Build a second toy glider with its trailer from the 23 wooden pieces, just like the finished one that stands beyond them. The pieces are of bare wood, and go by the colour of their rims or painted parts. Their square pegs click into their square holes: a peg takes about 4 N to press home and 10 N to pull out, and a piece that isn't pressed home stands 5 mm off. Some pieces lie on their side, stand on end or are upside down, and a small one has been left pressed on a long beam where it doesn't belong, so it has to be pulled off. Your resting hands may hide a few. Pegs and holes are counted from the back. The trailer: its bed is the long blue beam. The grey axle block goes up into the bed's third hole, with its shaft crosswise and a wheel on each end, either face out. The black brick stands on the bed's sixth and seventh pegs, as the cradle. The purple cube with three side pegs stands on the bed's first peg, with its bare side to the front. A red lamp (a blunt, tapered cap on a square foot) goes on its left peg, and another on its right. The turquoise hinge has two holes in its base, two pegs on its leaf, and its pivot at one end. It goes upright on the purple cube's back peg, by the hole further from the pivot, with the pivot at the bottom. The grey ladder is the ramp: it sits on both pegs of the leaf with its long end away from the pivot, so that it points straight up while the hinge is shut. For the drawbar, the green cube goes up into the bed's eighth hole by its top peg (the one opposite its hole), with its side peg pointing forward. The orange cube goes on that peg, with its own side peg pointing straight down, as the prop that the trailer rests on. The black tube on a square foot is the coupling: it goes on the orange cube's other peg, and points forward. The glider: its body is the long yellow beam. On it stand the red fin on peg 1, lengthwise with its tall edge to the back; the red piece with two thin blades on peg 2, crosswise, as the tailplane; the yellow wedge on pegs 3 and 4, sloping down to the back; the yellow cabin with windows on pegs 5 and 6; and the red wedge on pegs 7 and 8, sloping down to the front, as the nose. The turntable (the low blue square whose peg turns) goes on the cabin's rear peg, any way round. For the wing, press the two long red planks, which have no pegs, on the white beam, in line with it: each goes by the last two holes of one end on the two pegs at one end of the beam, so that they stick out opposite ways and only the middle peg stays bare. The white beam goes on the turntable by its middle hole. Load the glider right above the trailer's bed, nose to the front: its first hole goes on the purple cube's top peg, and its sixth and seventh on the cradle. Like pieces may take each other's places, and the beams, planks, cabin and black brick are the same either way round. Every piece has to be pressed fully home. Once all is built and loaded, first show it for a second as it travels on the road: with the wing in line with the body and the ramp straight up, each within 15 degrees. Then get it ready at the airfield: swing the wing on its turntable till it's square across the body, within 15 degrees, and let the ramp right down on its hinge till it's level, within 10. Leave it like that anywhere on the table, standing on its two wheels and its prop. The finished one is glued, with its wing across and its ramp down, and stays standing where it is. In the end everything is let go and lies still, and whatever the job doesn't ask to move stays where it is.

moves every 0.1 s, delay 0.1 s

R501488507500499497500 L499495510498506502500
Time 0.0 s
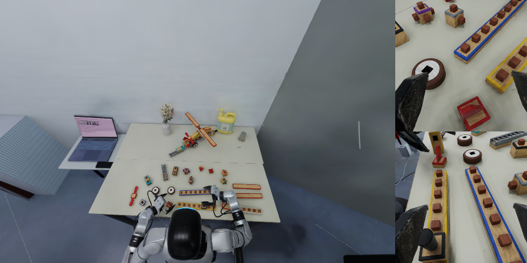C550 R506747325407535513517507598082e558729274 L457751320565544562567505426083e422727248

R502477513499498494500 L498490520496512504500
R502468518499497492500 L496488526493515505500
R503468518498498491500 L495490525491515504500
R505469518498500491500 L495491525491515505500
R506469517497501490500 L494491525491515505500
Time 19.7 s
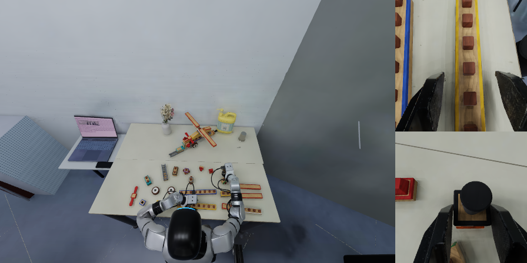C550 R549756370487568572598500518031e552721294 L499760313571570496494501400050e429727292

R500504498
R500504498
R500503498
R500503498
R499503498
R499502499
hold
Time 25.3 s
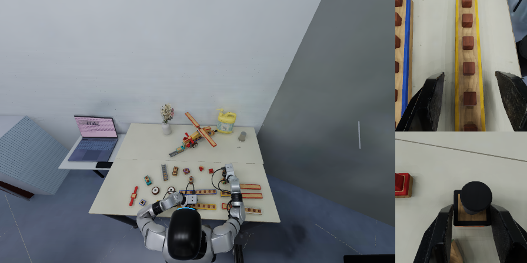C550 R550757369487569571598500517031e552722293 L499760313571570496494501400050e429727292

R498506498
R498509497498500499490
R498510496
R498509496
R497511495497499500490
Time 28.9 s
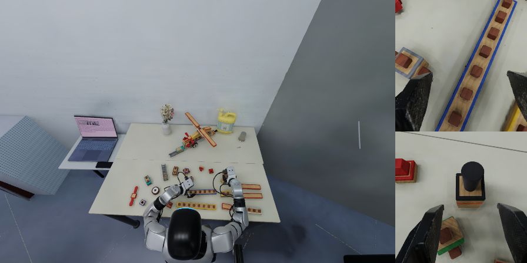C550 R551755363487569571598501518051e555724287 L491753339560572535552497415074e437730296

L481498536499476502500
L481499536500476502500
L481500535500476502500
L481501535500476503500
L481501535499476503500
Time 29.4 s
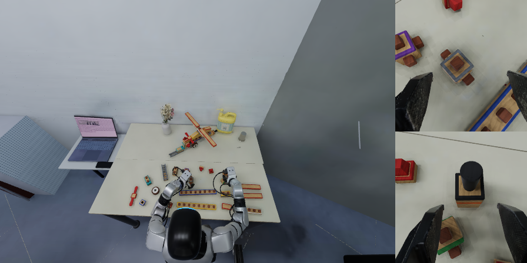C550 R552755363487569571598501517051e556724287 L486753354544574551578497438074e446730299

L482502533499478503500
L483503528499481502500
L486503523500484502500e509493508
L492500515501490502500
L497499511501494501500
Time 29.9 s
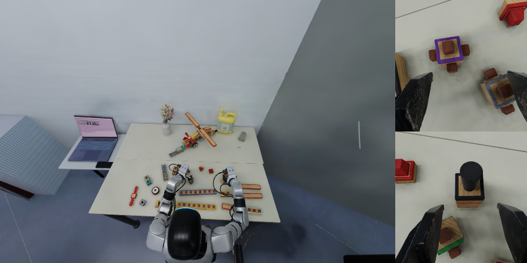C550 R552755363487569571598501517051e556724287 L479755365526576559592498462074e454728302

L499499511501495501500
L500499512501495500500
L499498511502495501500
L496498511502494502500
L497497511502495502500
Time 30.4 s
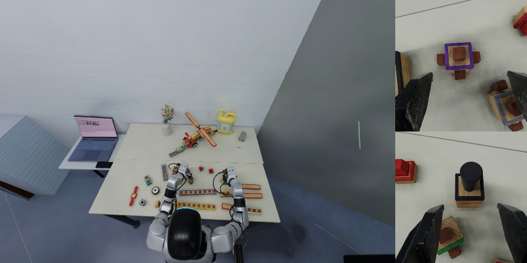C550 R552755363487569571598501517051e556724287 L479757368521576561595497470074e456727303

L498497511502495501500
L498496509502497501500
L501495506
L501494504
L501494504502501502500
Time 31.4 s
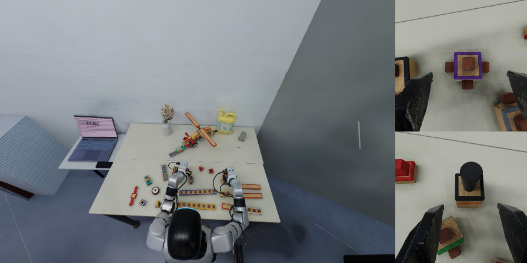C550 R552755363487569571598501517051e556724287 L478757371518576563597498475074e457726304

hold
hold
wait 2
L500508504
L500514507501499501500
L500517508
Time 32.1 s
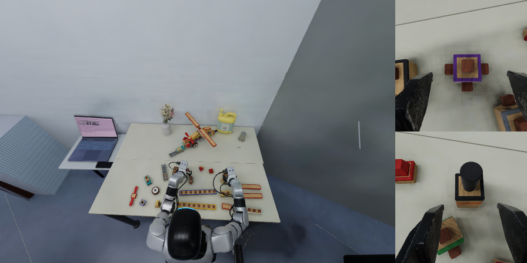C550 R552755363487569571598501517051e556724287 L478758372517576563597499475074e458726304

L500515507
L502513505
L502511504
L502509504
L502509503
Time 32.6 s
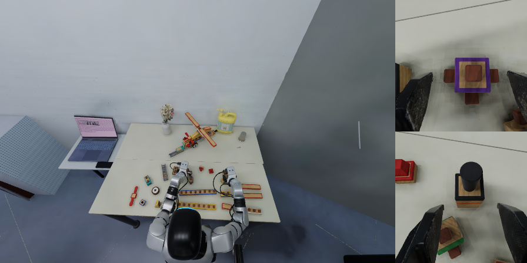C550 R552755363487569571598501517051e556724287 L478764375516575564597500476074e458725305

L502508503
L502508503
L502505502
L501503501
L501501500500501499460
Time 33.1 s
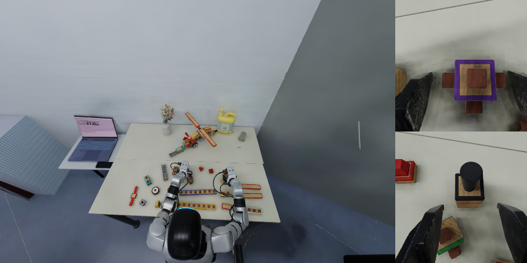C550 R552755363487569571598501517051e556724287 L478766376516575564597500476074e459724305

L501500500500501499460
L501500500500500500460
L499500500500500500460
L500500500500500500460
L500500500500500500460
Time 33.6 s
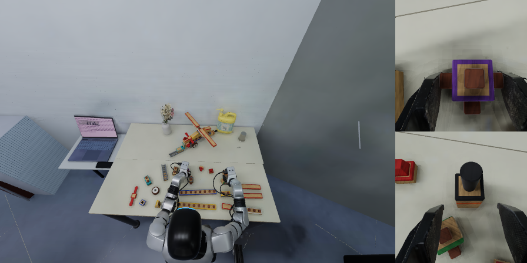C550 R552755363487569571598501517051e556724287 L479766376516575564597500475053e459724305

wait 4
L500494500
L500488500
L500478500
L500471500
L497480489
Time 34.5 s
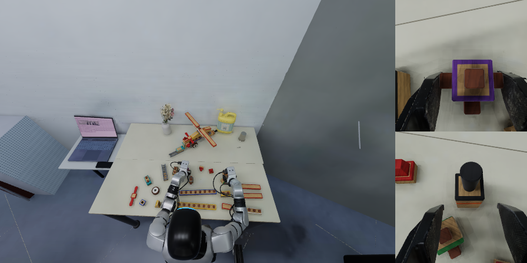C550 R552755363487569571598501517051e556724287 L479760376516575564597501475053e458725305

L494491478499501499490
L491498471500502499490
L491497470500503500490
L492497470
L493497470500503500490
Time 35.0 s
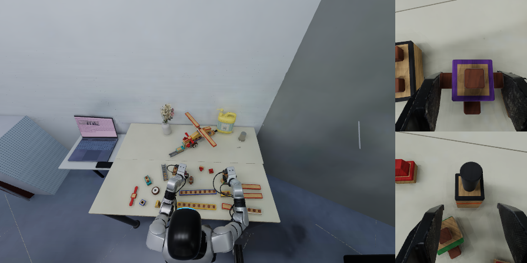C550 R552755363487569571598501517051e556724287 L474758365517576563596501473053e454731300

L493499470
L492499473500502499490
L495500480
L498506489
L502512495
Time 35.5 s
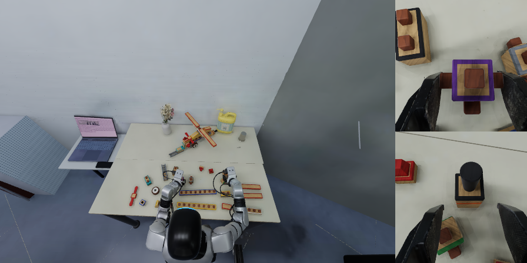C550 R552755363487569571598501517051e556724287 L471758355518575563596501471053e450736293

L501515498
L502514498
L501511498e491500497
L501510498e490500497
L501511497
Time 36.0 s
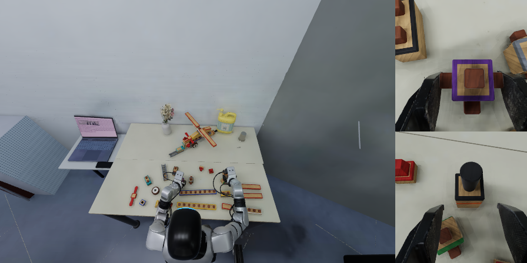C550 R552755363487569571598501517051e556724287 L470762356517575564596502471053e448737292

L503511496
L500510497
L500510497
L499508498
L499506498
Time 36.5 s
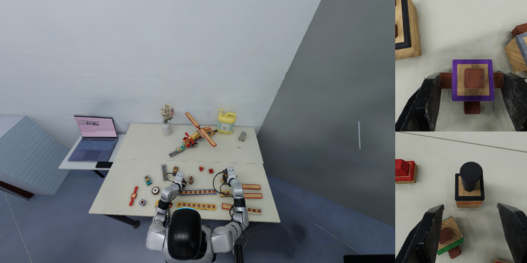C550 R552755363487569571598501517051e556724287 L472765355519575563595501470053e446737291

L498504498
L499503498
L499503498
L498503498
L498503498
L499502499
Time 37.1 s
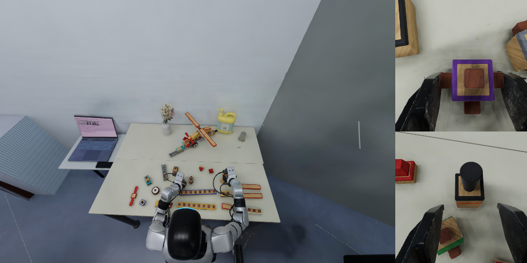C550 R552755363487569571598501517051e556724287 L471766355519576563596501470053e446737291

hold
hold
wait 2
L500500500500500500521
L500500500500500500521
L500500499500500500518
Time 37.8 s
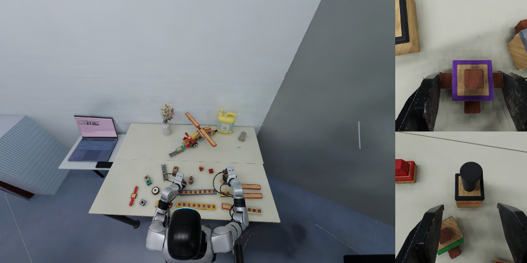C550 R552755363487569571598501517051e556724287 L471766355519576563596501471072e446737290

hold
hold
hold
hold
R496487501 L500493497
R492473502 L499486494
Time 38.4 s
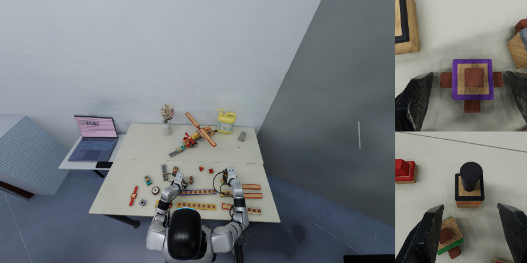C550 R552754363487569572599500517051e555723289 L471765355519576563596501471073e445736291

R486465503499500500500 L498474489
R483467503 L497466487
R475476503497500500500 L498475490498508503500
R469485503496499501500 L503489493495517505500
R467502503496499500500 L505500496493520508500
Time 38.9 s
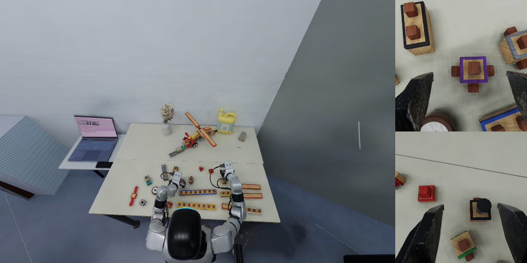C550 R542739367487569572598501517051e551720295 L469755352520576562593505465073e441732294

R469515503496499499500 L506504497492521509500
R472528503497499498500 L504504498492521509500e474464516
R476531504 L501505499493520509500e476461515
R480533504e493511495 L501506498492519509500
R484532502500499498500e495509495 L505507497493517507500
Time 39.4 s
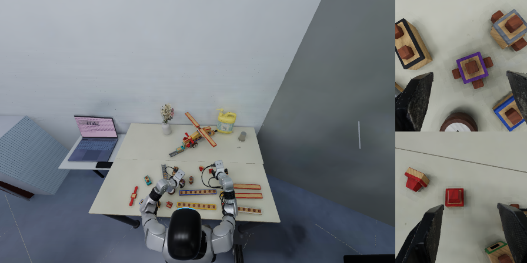C550 R531749369487571569598500518051e544723298 L471755351527585546575512435073e432719302

R486525501 L498505500495512507500
R487521500 L495503502497508505490
R491519500 L495500504498507504490
R493518500 L495499505499506504494e497482505
R494515500 L495498506500505504500e498484504
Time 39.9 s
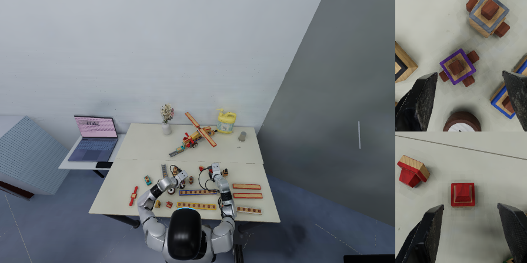C550 R527757369487571569598500519051e542726296 L471756350527589536561513422064e431711305

R494513499 L496499504499503503500
R495512498499498499500 L499500502499503501500
R495510499 L496497505
R496507498 L496496507500507504500
R497505498 L496495508498513507500
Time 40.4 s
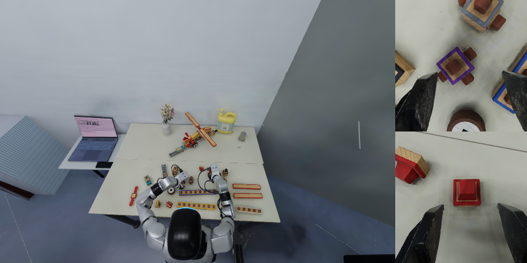C550 R527761369487571569598500519051e542727296 L472757349527591531554512417064e431706307

R496503499 L494496509497517510500
R496503499 L492499507497517510500
R497503499 L493500506497518510500
R496502498 L496499506496519510500
R497501499 L496498507497519510500
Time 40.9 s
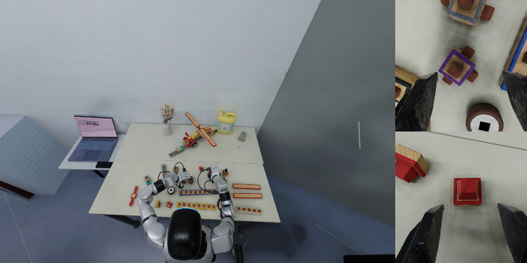C550 R526762369486571569598500520051e541727296 L472757349521597516522511403064e436699310

L495497508497519510500
L495497508497519510500
L496496509497519510500
L495496509498519510500
L494495509498519510500
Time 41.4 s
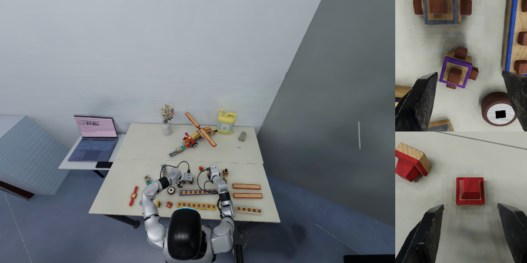C550 R526762369486571569598500520051e541727296 L472757349511599504492505400064e442696313

L495495509498519510500
L495494509498519510500
L495494509499512507500
L495494509501504504500
L495494509
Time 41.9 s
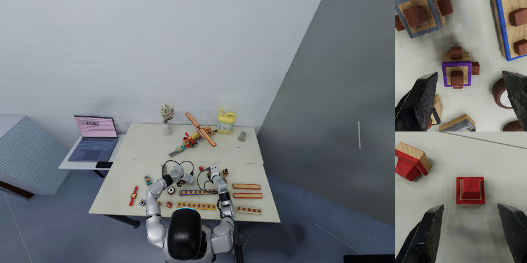C550 R526762369486572568598500520051e541727296 L471757350501600497468498405064e447696314

L497494508503498500500
L497494508503499500500
L498494508503499500500
L498494507503498500500
L499496504
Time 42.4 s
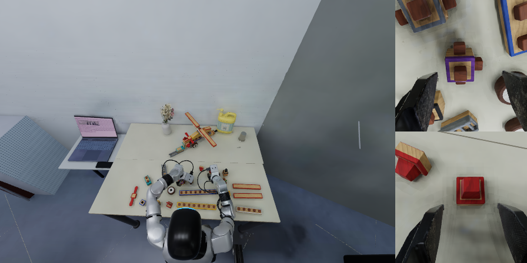C550 R526762369486572568598500520051e541727296 L471756351500600499469499405064e447696314

L500498502
hold
hold
R499505505 L499508501
R499509509 L498515501
R499511510 L498520501
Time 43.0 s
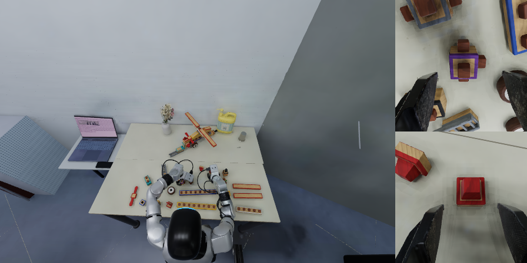C550 R525763370486572568598500520051e541727297 L470758352501600500471500404064e447696314

R500507506 L500514500
R500506505 L500511500
R499505506 L500511499
R499505506 L500513498
R499505505 L500513498
